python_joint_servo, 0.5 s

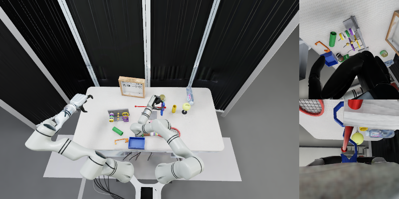R joints 115 -111 14 -56 38 96 -128, 487 -113 222, 8 -79 -61, 100 10 0, 29, tips -16 96 111, -32 121 134, -29 87 77, -41 86 60, -60 81 54. L joints -35 -33 1 -86 97 55 -36, 431 417 285, 8 -51 -86, 93 -26 24, 94, tips 24 72 132, 41 153 140, 36 84 80, 49 85 63, 64 81 53. Camera -173 -37 1255, 56 2 -83, 3 -100 -1
right.servo_j([2.003, -1.932, 0.243, -0.981, 0.662, 1.672, -2.238])
right.gripper.move(0.029)
right.move_thumb(-0.016, 0.096, 0.111)
right.move_index(-0.032, 0.121, 0.134)
right.move_middle(-0.029, 0.087, 0.077)
right.move_ring(-0.041, 0.086, 0.060)
right.move_little(-0.060, 0.081, 0.054)
left.servo_j([-0.617, -0.573, 0.016, -1.504, 1.686, 0.957, -0.628])
left.gripper.move(0.094)
left.move_thumb(0.024, 0.072, 0.132)
left.move_index(0.041, 0.153, 0.140)
left.move_middle(0.036, 0.084, 0.080)
left.move_ring(0.049, 0.085, 0.063)
left.move_little(0.064, 0.081, 0.053)

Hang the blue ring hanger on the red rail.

right.servo_j([1.999, -1.962, 0.245, -0.990, 0.658, 1.697, -2.209])
right.gripper.move(0.000)
left.gripper.move(0.092)
left.move_thumb(0.024, 0.071, 0.132)
left.move_index(0.041, 0.154, 0.140)
